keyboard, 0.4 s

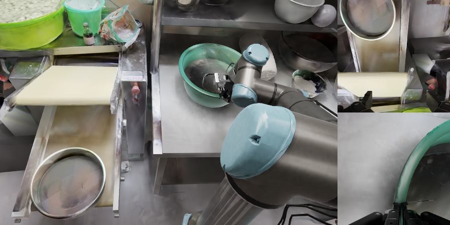R 314 722 626, -2 97 26, -8 -26 96, 7. L -398 440 342, -5 88 48, -100 -1 -9, 87. Camera 875, 9 81 58, 99 -11 0

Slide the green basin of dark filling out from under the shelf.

R> d1 r2 s11 x7
